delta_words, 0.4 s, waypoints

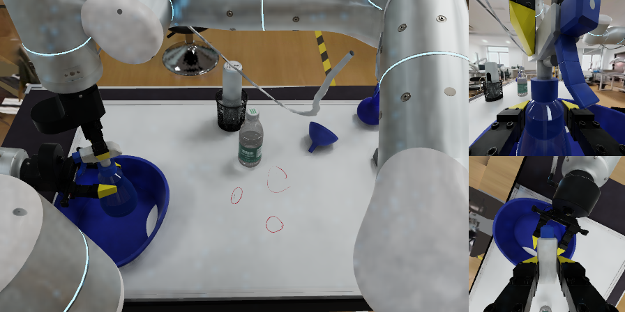R -261 603 512, 1 100 -1, -45 1 89, 26. L -252 681 513, 99 13 3, 3 -1 -100, 53. Camera 813, 1 76 64, 100 -2 0

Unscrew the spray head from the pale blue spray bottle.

R right 1 up 1 ccw 48 close 26 L left 2 down 1 away 1 cw 9 tipleft 1 close 41
